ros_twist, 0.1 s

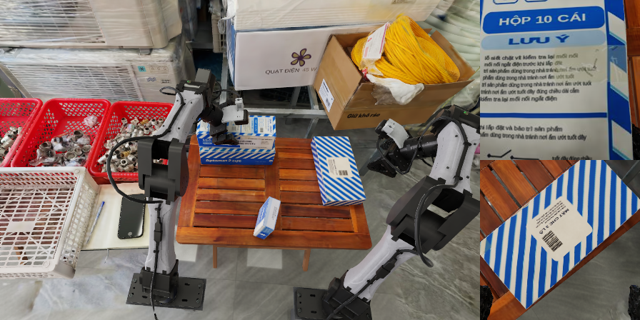R 389 -352 192, 29 43 -86, 81 -58 -1, 93. L 483 80 146, 14 -61 -78, -99 -4 -15, 93. Camera -81 39 867, 53 2 -85, 8 -100 2

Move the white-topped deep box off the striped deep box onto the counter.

right_twist: {linear: {x: 0.000, y: 0.000, z: 0.000}, angular: {x: 0.00, y: 0.00, z: 0.00}}
right_gripper: {position: 0.094}
left_twist: {linear: {x: 0.000, y: 0.000, z: 0.000}, angular: {x: 0.00, y: 0.00, z: 0.00}}
left_gripper: {position: 0.094}
